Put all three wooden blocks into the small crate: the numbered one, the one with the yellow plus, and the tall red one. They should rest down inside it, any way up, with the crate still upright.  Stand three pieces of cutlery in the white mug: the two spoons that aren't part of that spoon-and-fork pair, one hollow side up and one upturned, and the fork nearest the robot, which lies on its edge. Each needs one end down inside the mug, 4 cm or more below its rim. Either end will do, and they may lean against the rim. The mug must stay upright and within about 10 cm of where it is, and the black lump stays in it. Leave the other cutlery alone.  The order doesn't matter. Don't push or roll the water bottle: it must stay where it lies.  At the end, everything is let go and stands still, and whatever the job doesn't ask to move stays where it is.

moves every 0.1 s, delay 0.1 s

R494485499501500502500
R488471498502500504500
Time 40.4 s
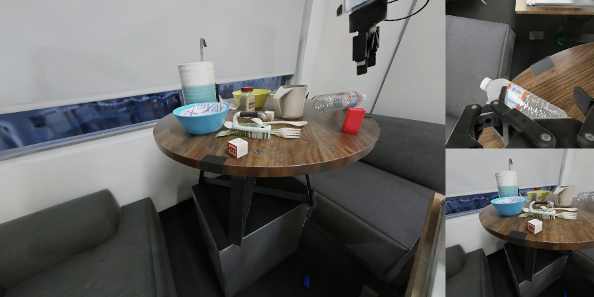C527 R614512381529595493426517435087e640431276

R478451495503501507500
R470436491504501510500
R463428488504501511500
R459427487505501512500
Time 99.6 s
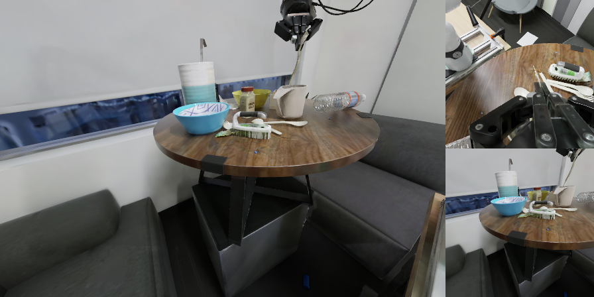C527 R557493376487568428401495513003e616440323

R505531504502500495496
R505528503502500495496
R505526503502500495496
R505523503501500495496
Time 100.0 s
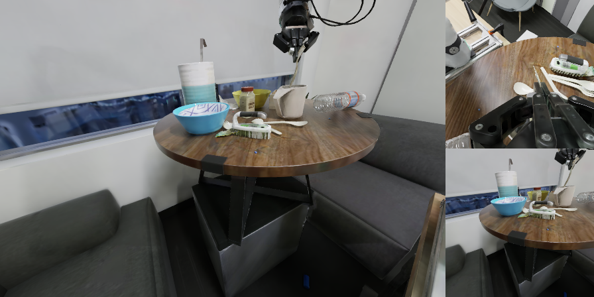C527 R557499377487568428401495513003e616441323

R505521503501500495496
R505520503502500495496
R506519503502499495496
R506519503502499495496
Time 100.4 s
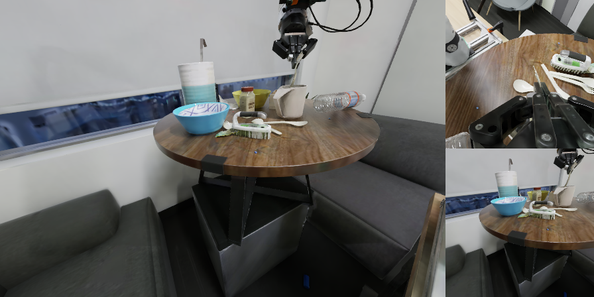C527 R557503377487568428401495513003e616441323

R506518503502499495496
R505516502501500495496
R505513502501500495496
R505511502501500495496
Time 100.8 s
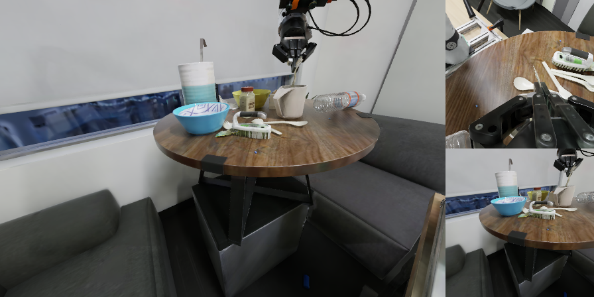C527 R557505378487568428401495513003e616441324

R505510502502500495496
R505509502502500495496
R505509501502500495496
R504508500501500496496
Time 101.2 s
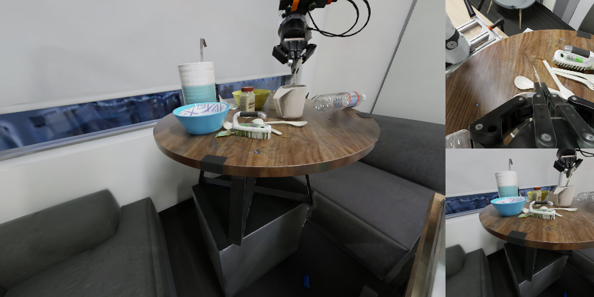C527 R558506378488569428401496513003e615441324

R502505500501500497496
R501503500
hold
hold
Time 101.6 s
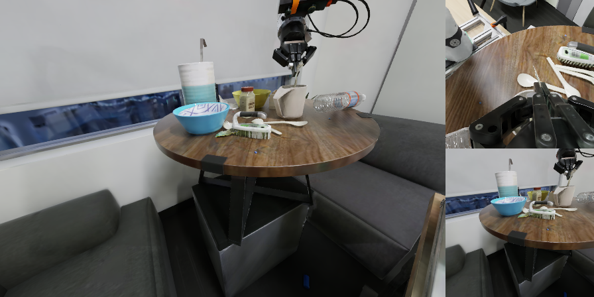C527 R558508378490570429401498512003e615441324

hold
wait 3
R499499500500500500518
R499499500500500500518
R499499500500500500517
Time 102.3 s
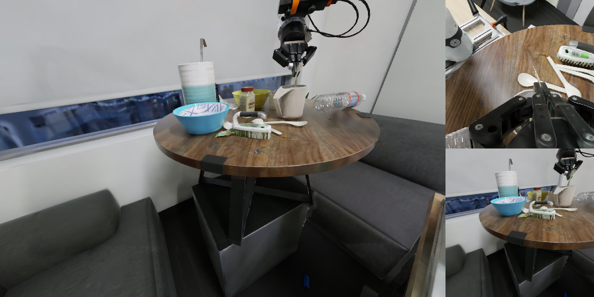C527 R558508378490570429401499513013e615441324

R499499500500500500509
hold
hold
hold
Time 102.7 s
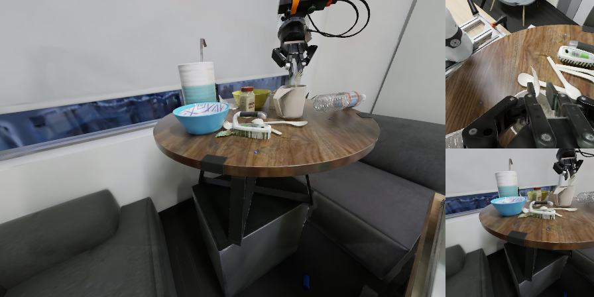C527 R558508378490570429401499513021e615441324

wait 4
R497487505
R494475510
R481482507505497500500
R469495503511493500500
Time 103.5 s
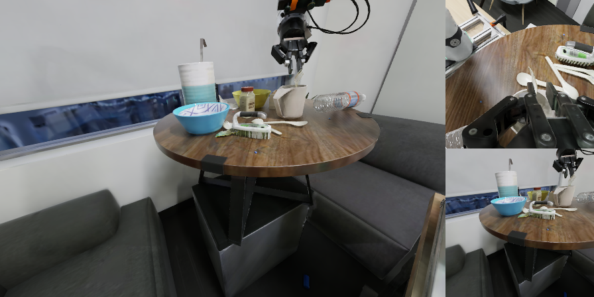C527 R557504380490572431401498513021e614441323

R464510497516489499531
R464520494520487498531
R469522491521487498528
R475523489522487499519
